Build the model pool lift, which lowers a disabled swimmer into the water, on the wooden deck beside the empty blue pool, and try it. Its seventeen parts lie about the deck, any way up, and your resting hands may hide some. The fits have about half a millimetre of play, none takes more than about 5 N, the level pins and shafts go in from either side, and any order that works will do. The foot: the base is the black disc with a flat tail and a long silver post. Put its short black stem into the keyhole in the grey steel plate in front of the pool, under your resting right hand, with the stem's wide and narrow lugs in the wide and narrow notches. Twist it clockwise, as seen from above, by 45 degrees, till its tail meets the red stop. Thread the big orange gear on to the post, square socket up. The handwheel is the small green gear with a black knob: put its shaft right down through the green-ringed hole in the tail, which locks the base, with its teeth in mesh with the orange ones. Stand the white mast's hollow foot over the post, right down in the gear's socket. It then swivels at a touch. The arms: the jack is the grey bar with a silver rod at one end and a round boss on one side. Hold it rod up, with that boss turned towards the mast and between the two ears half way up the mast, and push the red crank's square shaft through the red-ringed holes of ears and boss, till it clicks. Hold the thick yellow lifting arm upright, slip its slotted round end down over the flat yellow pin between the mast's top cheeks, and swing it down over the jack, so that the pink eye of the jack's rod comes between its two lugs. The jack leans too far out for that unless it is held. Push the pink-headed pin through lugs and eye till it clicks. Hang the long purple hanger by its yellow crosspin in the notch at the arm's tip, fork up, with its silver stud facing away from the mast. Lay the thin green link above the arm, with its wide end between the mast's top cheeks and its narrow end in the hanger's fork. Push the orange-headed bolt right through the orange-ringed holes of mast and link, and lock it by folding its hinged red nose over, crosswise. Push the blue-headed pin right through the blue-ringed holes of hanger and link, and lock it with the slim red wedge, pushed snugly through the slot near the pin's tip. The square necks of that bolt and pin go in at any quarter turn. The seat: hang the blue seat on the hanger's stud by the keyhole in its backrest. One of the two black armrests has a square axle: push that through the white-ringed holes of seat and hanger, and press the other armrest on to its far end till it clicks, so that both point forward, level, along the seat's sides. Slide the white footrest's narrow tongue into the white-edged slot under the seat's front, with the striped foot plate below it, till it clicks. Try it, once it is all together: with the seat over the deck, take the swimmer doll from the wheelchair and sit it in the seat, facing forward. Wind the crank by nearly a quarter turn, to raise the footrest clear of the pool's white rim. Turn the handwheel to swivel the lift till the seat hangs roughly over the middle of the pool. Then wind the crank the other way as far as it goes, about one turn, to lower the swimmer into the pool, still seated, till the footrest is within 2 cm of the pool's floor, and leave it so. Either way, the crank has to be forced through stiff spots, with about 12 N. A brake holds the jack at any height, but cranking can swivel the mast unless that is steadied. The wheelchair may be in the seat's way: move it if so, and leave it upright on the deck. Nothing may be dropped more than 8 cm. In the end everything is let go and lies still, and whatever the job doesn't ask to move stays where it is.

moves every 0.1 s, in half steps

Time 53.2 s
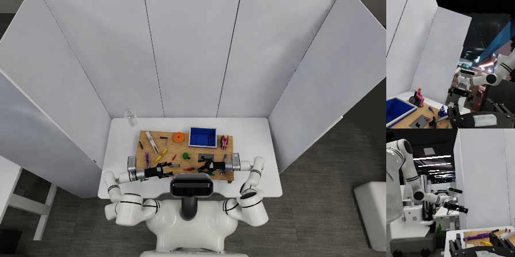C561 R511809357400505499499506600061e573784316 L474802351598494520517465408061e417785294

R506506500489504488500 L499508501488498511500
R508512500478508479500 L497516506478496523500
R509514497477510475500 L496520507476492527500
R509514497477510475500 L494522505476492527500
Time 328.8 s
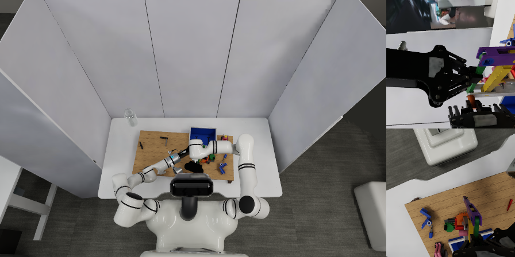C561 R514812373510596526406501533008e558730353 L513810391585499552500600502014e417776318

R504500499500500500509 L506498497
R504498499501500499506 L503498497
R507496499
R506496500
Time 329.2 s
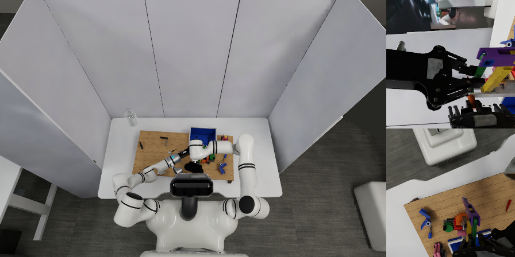C561 R513811373509596527406500533015e558730353 L514810391585499552500600502014e417777318

R507498502
R507500502
R507500502
R507500502
R506500500
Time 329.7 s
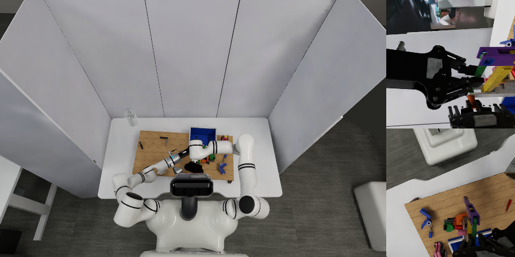C561 R514811373510596527406501533015e558730353 L514810391585499552500600502014e417776318

R504500502
hold
R503478497501500504500
R504456493504498507500
R515462505512494519500
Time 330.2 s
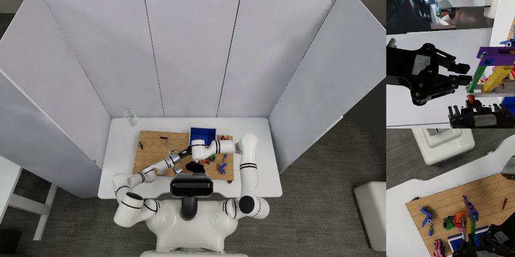C561 R514806372505596529405495532015e563728353 L514810391585499552500600502014e417776318

R528480518519490526500
R539492524520492528484
R536492524519492529484
R536492524519492529493
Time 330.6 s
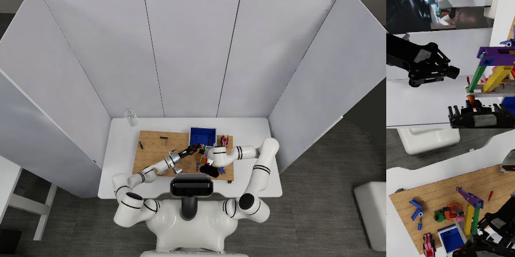C561 R520804376483589542406472522000e586731347 L514810391585499552500600502014e417776318

R537494523520492530500
R538496520519492529500e622542405
R539496518519494529500
R535498517517494530500
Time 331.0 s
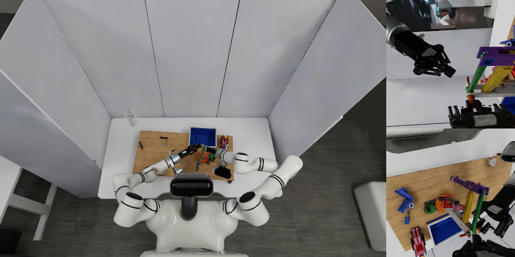C561 R525802381461576552414450509000e609738328 L514810391585499552500600502014e417776318

R532500514517494530500
R529502514517494530500
R526504511516494529500
R520508506516494529500
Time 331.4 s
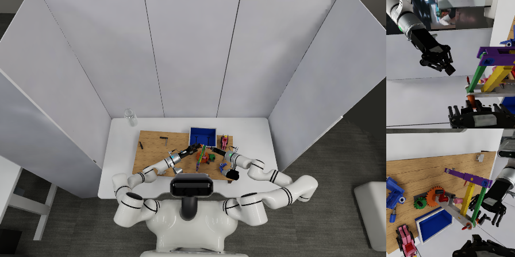C561 R529802383443559557426433495000e619741307 L514810391585499552500600502014e417776318

R510508502517492530500
R498510507513496523500
R492508515509498516500
R483506511508496512500
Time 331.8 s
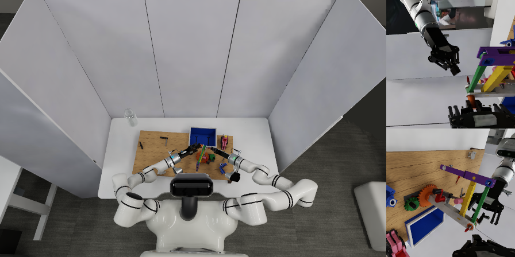C561 R529804385433545560437424486000e620742303 L514810391585499552500600502014e417776318

R487502509505498506500
R487500507
R490502507
R491502508
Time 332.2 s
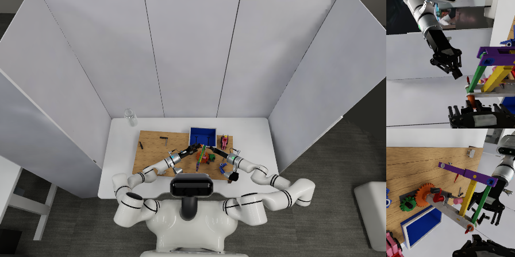C561 R527805386432543560438423485000e619745305 L514810391585499552500600502013e417776318

R488504508
R488502508
R491500505
R497498503
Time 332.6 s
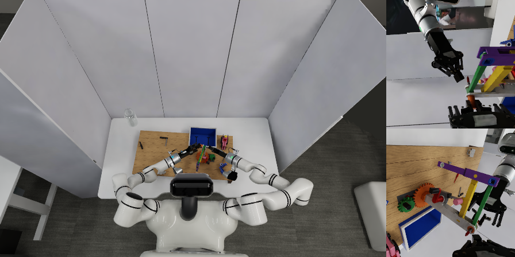C561 R526806387432543560438423485000e618746306 L514810391585499552500600502013e417776318

hold
hold
R500502500501500501500
R503508500503500503500
R506510497501500504500
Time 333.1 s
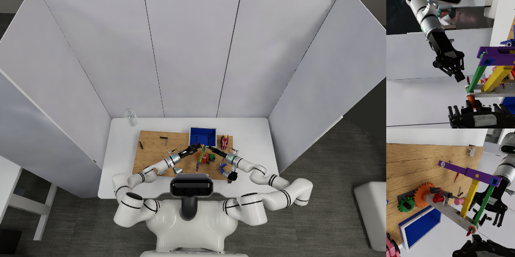C561 R526807387432541560439422484000e618747306 L514810391585499552500600502013e417776318

R503510497
R503510500
R500510500
R500510500
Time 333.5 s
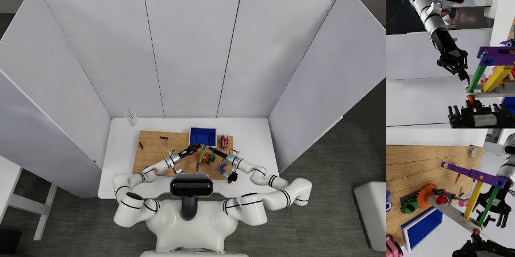C561 R527809387431541560440422484000e618747306 L514810391586499552500600502013e417776318

R499510499
R500510500
R499510501
R497510500
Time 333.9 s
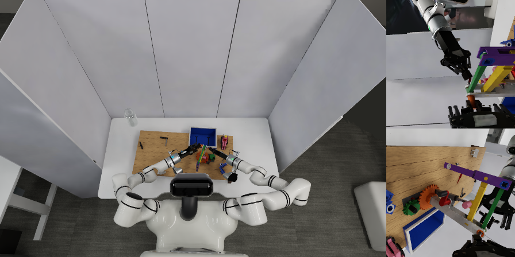C561 R527811387432541560440422484000e617749306 L514810391586499552500600502013e417776318

R497510500
R496510501
R496510501
R494508500
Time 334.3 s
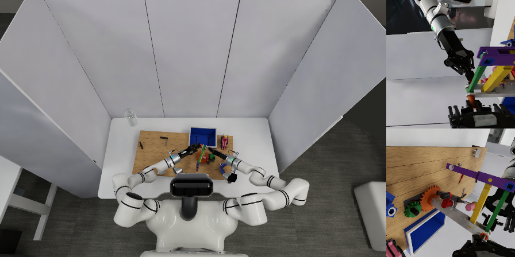C561 R527813387432541560440422484000e617750306 L514810391586499552500600502013e417776318

R493510501
R491510503
R490508501
R490506501
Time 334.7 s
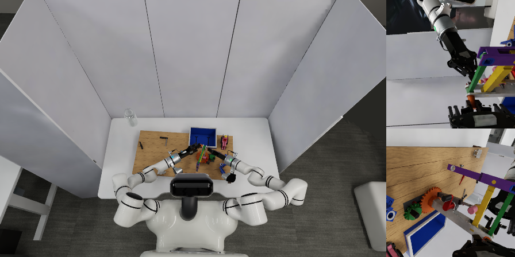C561 R526815388431541560440422484000e616752307 L514810391586499552500600502013e417776318

R490506504
R493504504
R496500501
hold
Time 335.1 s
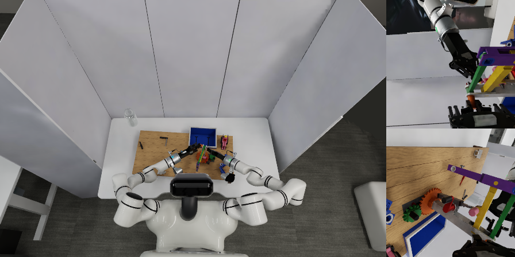C561 R525816388431541560440422484000e615753307 L514810391585499552500600502013e417776318

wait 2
R513498493
R523496490
R526500490
R520496489
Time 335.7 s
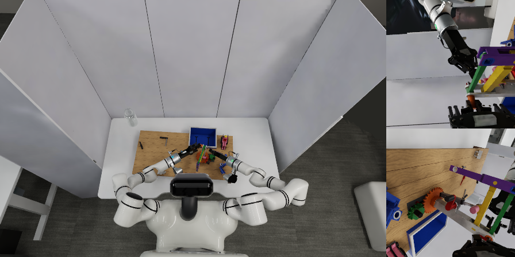C561 R528815386431540560440422484000e617751306 L514810391586499552500600502013e417776318

R516494488
R512494489
R510496490
R510496490
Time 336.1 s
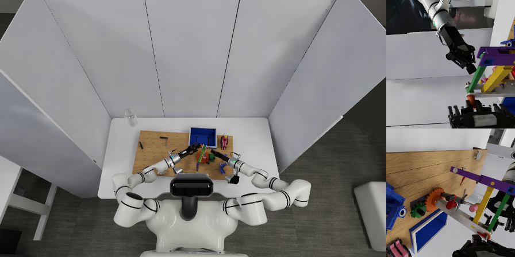C561 R530814385431540560440422484000e618748305 L514810391586499552500600502013e417776318

R510496490
R509496492
R507498493
R503500494
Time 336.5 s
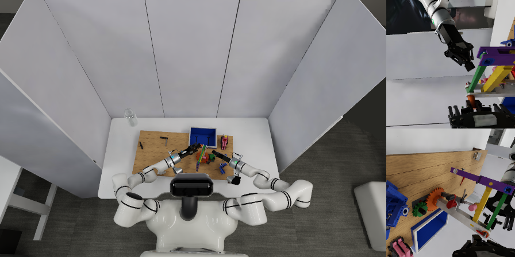C561 R532813383431540560440422484000e619747304 L514810391586499552500600502013e417776318

hold
hold
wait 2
R500500494488504511500
R500498489477508522500
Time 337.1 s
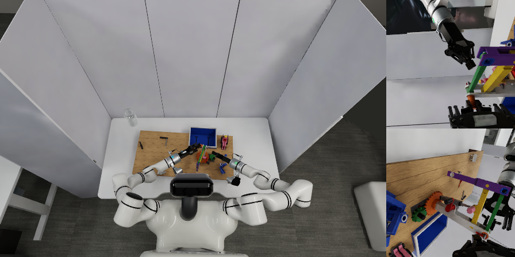C561 R532814382430540559444417491000e619746304 L514810391586499552500600502013e417776318

R503496492474510525500
R502496493475510523500
R502496493475508523520
R500496492472508523520
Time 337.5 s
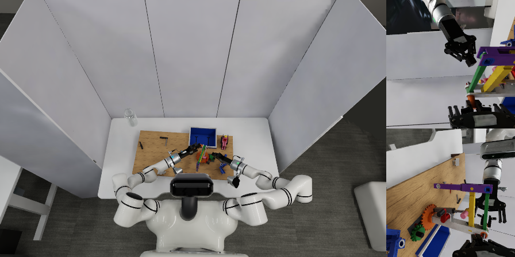C561 R531813379427539556460409512010e619742308 L514810391585499552500600502013e417776318

R502498493474510522516
R502502493475510523500
R502510490474510525500
R500512492474508525500
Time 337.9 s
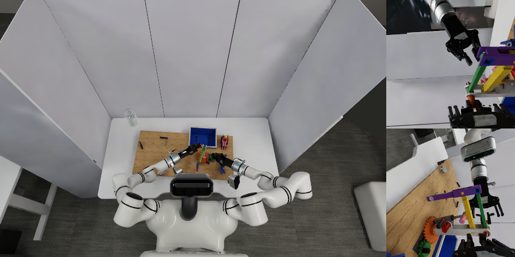C561 R532815377424537553478408533019e618741311 L514810391586499552500600502013e417776318

R497516491472508526500
R497518491474508525500e495530491
R496524490474508525500e493540484
R499536484472510523500
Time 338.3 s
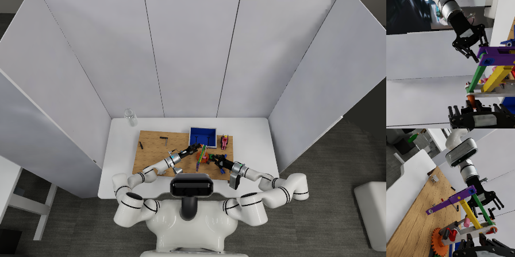C561 R532819374421534551498415553019e617746311 L514810391586499552500600502013e417776318

R498538486474510525500
R496538487474508525500
R498536489475508523500
R496528493481506521500e484546482
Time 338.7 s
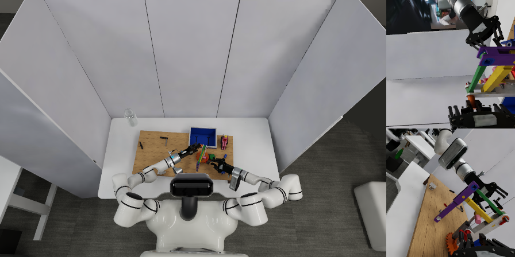C561 R532827372419530550515428568019e613754311 L514810391586499552500600502013e417776318

R496524496484506515500e487542474
R499518493491504508500
R499512496493502507500
R500512497491502508500
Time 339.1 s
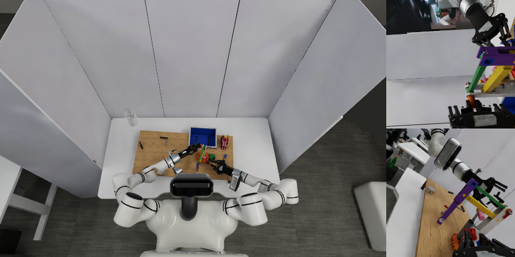C561 R532830371418528550522435573019e611759308 L514810391585499552500600502013e417776318

R499514496493502507500e491522484
R497510497493502507500e492524480
R499516493491504505500
R499514496493504507500
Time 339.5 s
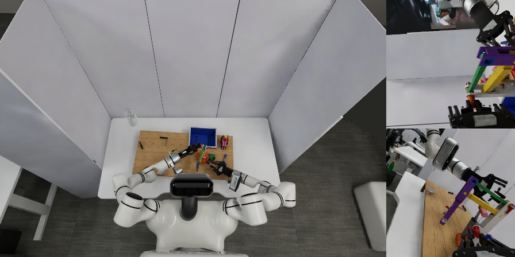C561 R532833370418527550526440576019e610763306 L514810391585499552500600502013e417776318

R499510499493502507500
R500504500
hold
hold
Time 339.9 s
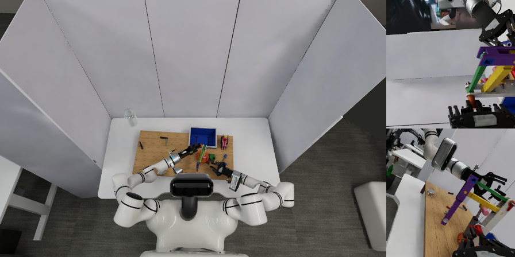C561 R532834370417527550528443577019e609764307 L514810391585499552500600502013e417776318

hold
R488500508501500501500
R481504512
R481504512501502501500
R487504512
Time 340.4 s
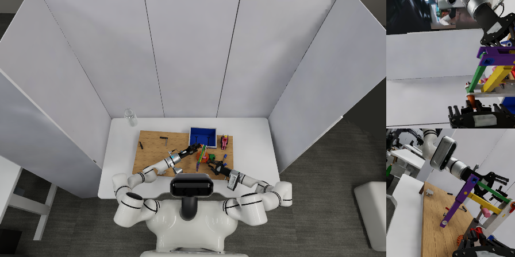C561 R529834371417526550529442577019e607766307 L514810391585499552500600502013e417776318

R487504509
R490502510
R493502507
R493502507e493510496
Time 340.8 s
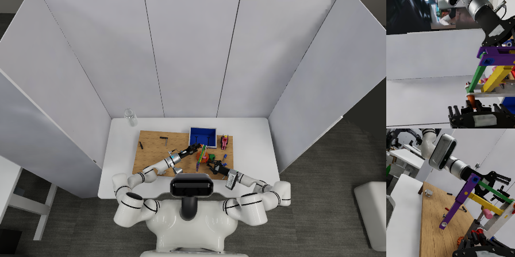C561 R527834373418525550529442576019e606767308 L514810391585499552500600502013e417776318

R491504508
R493506504
R494504503501500499493
R496502504503500500493
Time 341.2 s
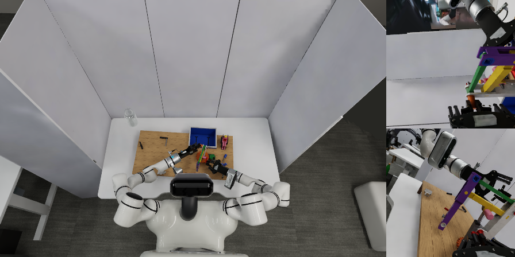C561 R525835374418525551529442576016e605768308 L514810391585499552500600502013e417776318

R499502501500500500482
R499500501500500500486
R499500501500500500488
R500500500500500500488
R500500500500500500488
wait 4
R500492503
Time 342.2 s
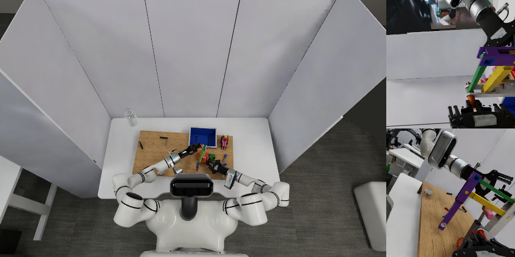C561 R525835374418526551529442576012e605768308 L514810391585499552500600502013e417776318

R501484504
R503480506
R504480510
R505480514
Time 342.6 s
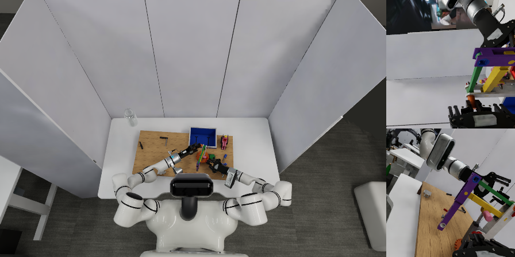C561 R525833374417526550528442576012e607766308 L514810391585498552501600502013e417776318

R505480517
R508482520
R508484523
R509486524
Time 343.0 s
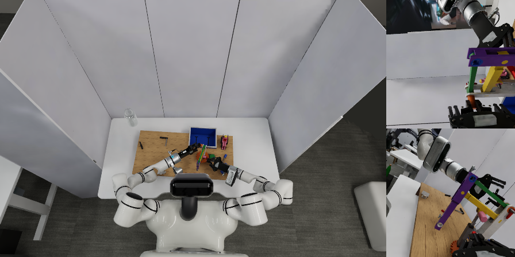C561 R526830376417526549528442577012e608764310 L514810391585498552501600502014e417776318

R509490524
R509494524
R509498522 L503502497
R509498524 L503502497
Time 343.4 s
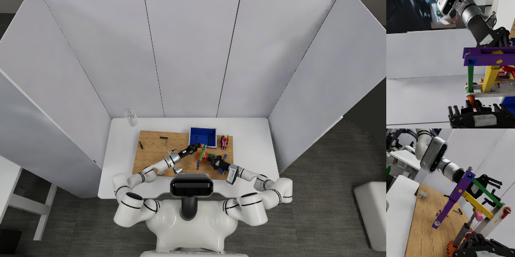C561 R527829378417525549527442577012e607764311 L513810392585499552500600502014e417776318

R510498526 L503502497
R509498522 L504500496
R507500513 L503498497
R503500506
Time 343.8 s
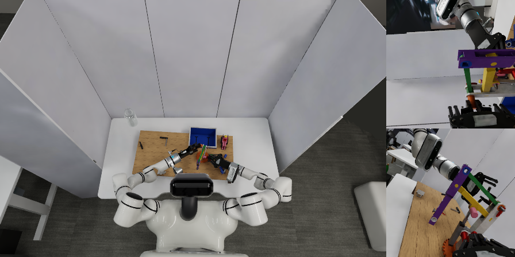C561 R528829381417525550528442576012e607763312 L514810391585499552500600502014e417777318

R501500504
R501500504
R501500504
R501500504
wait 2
R501500501500500500514 L500500500501500499514
R501500501500500500508 L500500500501500499508
R501500499500500500506 L499500499500500500506
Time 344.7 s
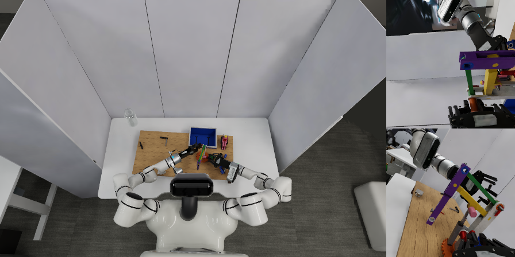C561 R528829382418525551529442576020e607763312 L515810391586497551501600503022e418777318

R502500496 L491504503
R502500496 L491504503
R502500496 L494504503
R502500496 L497504503
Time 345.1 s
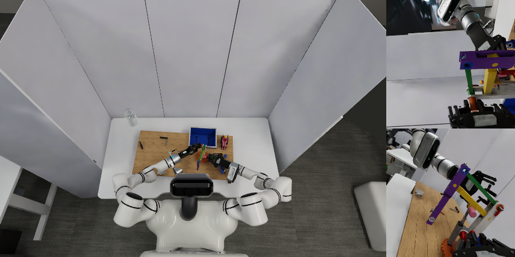C561 R528829382418525551529442576020e607763312 L514810391586498551501600502022e417776318

R502500496 L497504503
R499500496 L497502503
R519494485 L475502485497502500500
R540488476 L453504467
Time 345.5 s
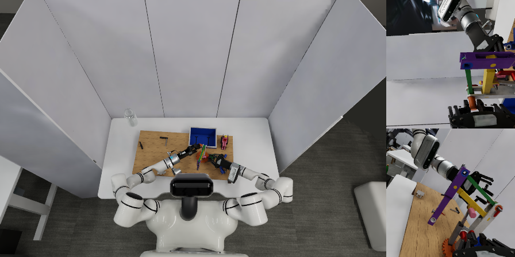C561 R530828380417525550529442576020e609762311 L511810389586498551501600501022e415775318

R559486478508500485500 L459512456493514504500
R563482482512500472500 L479514448486528505500
R560484491515500467506 L497508453484534507500
R554488499515500464506 L506512459486532508500
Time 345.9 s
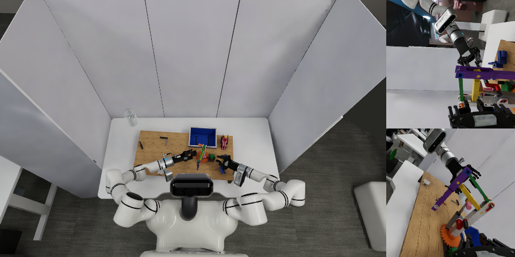C561 R541824377423535553516430570023e616751305 L508813378594506534498599489022e409769321

R548492502513500464500 L511510459487532507500
R547494503513498464500 L510510458487532507500
R546500506511498462500 L506502478494520503500
R545504507508498462500 L503498494500506500500
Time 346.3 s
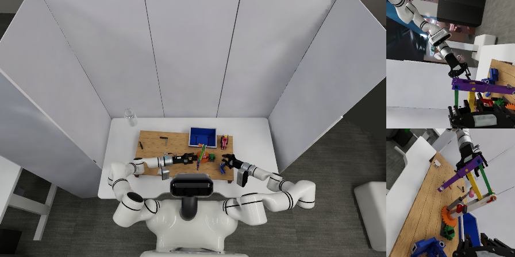C561 R550824377433549555496423564026e621741302 L509815372598511517492598483022e412765328

R544510509506496462500e507450510
R542512510504494461500e504452519
R539510516503494462500
R538514517501492463500
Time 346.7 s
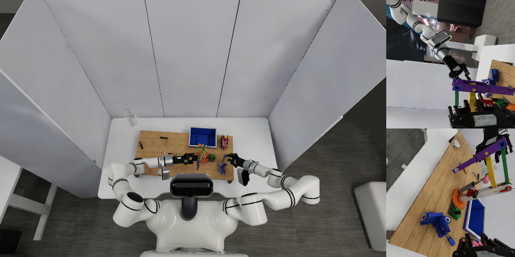C561 R558827379446565554472426561026e621732306 L509814372598510517493598483022e412765328

R535518517498492463500
R532516520497490462500
R525516521497488462500
R523514525497488462500
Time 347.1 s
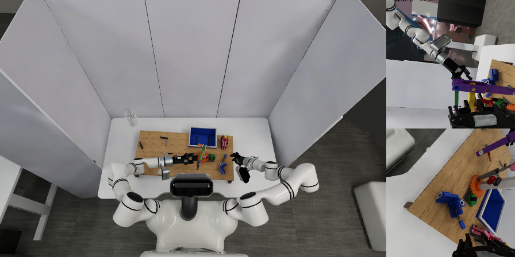C561 R565832381463580548449439561026e617724316 L509815372598510517493598483022e412765328

R515516525493486466500
R507514529491486467500
R496510537491484467500
R491524519483490470500
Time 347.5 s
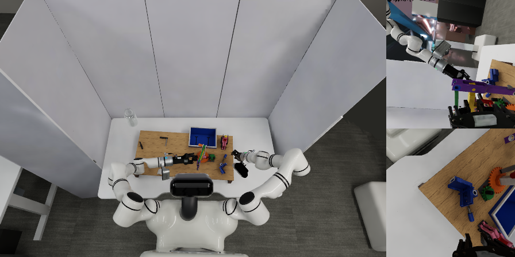C561 R568836386479590539430458558026e608719330 L509815372598510517493598483022e412765328

R482528516478488471500
R471524519478486474500
R467522517480488478500
R466520513481488482500e452544539
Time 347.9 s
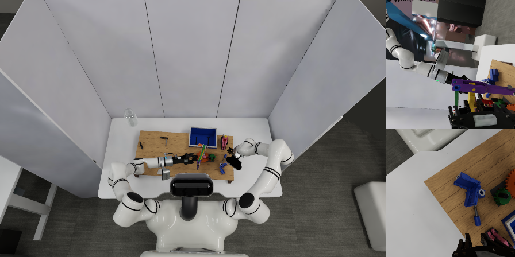C561 R564841390494597525418481554026e596722342 L509815372598510517493598483022e412765328

R470516509485490487500e464548526
R486514497489496491500
R489512497490496493500
R484506507492496494500e480532511
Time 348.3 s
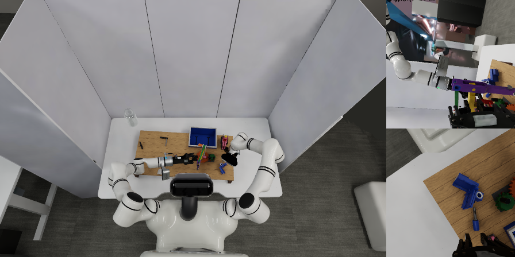C561 R561843391500598517415491552026e590729346 L509815372598510517493598483022e412765328

R483506505493496496500e483538508
R490512498493496493500
R493510498493496493500
R487506504495494494500
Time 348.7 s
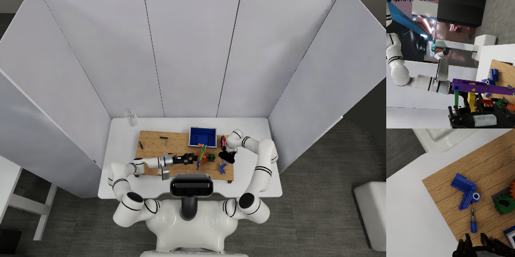C561 R560844392504599513413497549026e586734347 L509815372598510517493598483022e412765328

R487506504493496496500e476528506
R489504502e486524502
R499506496
R502502496
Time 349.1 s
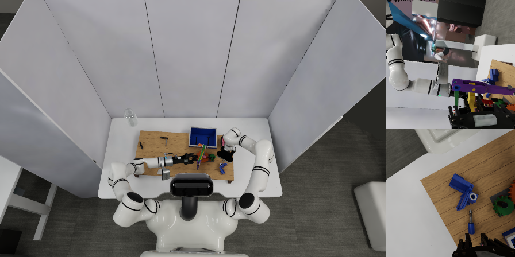C561 R558845393505599511413499548026e583737348 L509815372598510517493598483022e412765328

hold
hold
R500516500 L510504502
R500528503 L518506505501496501500
R499528501500498500500 L518506505
